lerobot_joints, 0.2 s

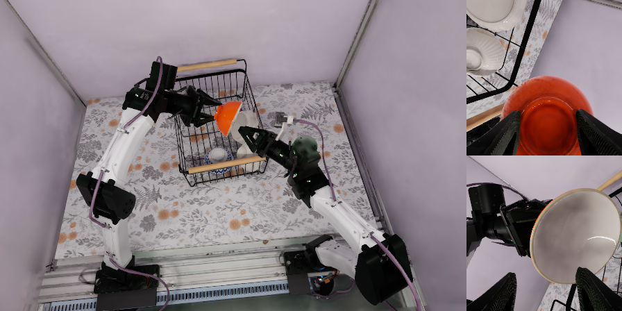R joints 21 62 39 26 -28 54, 319 -104 329, 66 75 4, 47 -37 -80, 47. L joints -25 119 131 -58 42 -74, 413 -17 317, 17 -83 -54, 43 -43 79, 47. Camera -128 -38 1000, 48 -3 -87, -9 -100 -2
{"right_j1.pos": 21.2, "right_j2.pos": 62.3, "right_j3.pos": 39.4, "right_j4.pos": 26.4, "right_j5.pos": -28.1, "right_j6.pos": 54.4, "right_grip.pos": 50, "left_j1.pos": -25.3, "left_j2.pos": 119.4, "left_j3.pos": 130.7, "left_j4.pos": -58.1, "left_j5.pos": 42.5, "left_j6.pos": -74.1, "left_grip.pos": 50}

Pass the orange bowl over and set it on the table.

{"right_j1.pos": 21.2, "right_j2.pos": 62.3, "right_j3.pos": 39.3, "right_j4.pos": 26.4, "right_j5.pos": -28.1, "right_j6.pos": 54.4, "right_grip.pos": 49, "left_j1.pos": -25.5, "left_j2.pos": 120.3, "left_j3.pos": 130.3, "left_j4.pos": -58.4, "left_j5.pos": 42.0, "left_j6.pos": -73.8, "left_grip.pos": 1}
